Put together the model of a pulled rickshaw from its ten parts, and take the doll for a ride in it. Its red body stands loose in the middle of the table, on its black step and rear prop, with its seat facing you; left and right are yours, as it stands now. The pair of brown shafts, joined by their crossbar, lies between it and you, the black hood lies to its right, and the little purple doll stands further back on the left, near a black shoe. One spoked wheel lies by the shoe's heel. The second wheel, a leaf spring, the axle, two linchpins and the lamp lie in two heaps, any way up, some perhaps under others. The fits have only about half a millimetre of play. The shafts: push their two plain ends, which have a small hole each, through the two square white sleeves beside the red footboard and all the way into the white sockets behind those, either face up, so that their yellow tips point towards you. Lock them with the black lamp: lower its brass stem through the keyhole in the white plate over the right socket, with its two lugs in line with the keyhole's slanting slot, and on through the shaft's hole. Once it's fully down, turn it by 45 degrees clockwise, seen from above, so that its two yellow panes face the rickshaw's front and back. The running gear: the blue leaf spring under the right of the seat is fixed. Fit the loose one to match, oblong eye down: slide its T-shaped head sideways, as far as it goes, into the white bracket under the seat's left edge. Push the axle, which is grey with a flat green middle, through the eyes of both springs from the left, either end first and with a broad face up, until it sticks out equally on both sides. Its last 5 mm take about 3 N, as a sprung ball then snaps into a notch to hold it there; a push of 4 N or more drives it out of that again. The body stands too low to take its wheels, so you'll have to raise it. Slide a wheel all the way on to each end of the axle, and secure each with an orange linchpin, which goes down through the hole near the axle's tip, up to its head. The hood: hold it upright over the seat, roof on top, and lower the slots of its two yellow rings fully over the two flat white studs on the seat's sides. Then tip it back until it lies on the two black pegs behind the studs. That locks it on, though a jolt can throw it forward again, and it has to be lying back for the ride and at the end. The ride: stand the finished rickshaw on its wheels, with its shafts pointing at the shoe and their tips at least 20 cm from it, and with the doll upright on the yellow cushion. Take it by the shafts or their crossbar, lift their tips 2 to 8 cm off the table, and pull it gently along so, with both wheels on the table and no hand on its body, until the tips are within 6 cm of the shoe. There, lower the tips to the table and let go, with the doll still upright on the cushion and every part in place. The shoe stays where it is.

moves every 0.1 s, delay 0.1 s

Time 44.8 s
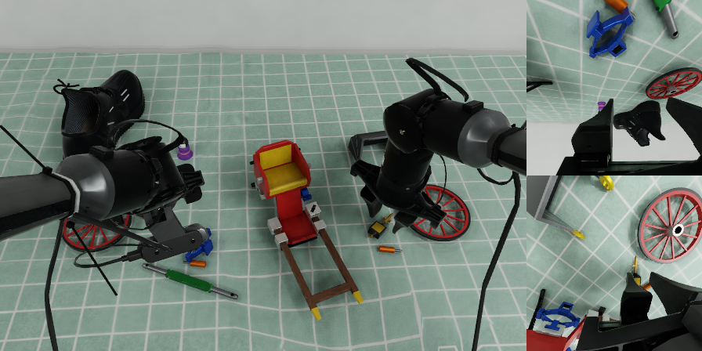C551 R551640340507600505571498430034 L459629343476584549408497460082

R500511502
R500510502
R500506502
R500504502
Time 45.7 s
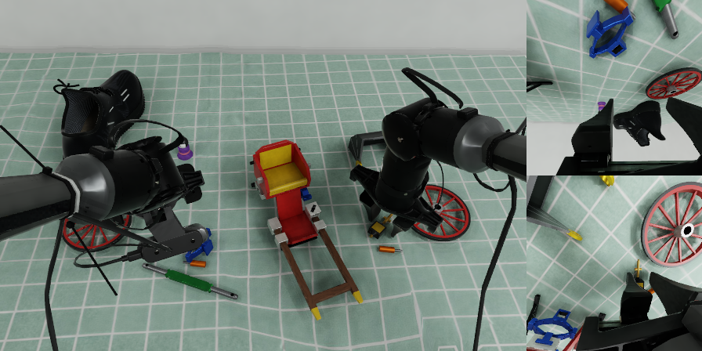C551 R552643340507600505571499430034 L459629343476584549408497460082

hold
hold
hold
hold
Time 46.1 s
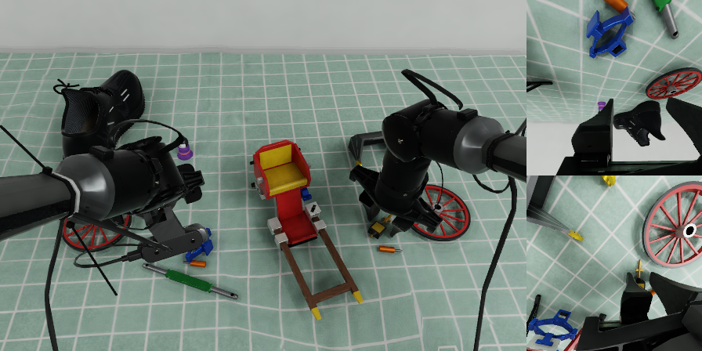C551 R551643341506600506571499430034 L459629343476584549408497460082

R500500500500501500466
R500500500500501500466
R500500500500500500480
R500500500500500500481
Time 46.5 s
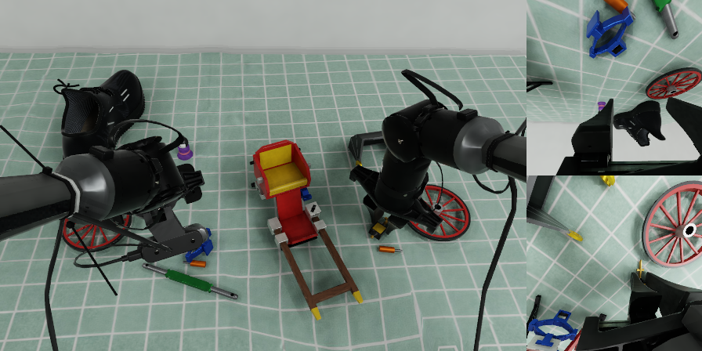C551 R551643341506600506571499430019 L459629343476584549408497460082

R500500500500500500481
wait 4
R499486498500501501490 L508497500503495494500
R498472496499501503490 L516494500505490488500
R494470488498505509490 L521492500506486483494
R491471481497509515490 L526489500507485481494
